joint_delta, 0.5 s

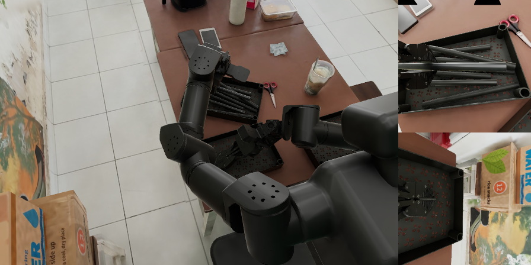R joints -30 -18 62 -107 -10 46 37, 314 202 21, -3 76 -65, 100 5 1, 0. L joints -58 20 -44 -65 -50 -14 -81, 613 114 81, 32 -12 -94, -69 65 -32, 15. Camera -78 385 987, 48 -14 -86, -29 -96 0

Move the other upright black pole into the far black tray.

R500501502502500509500500 L497487495511476498507485
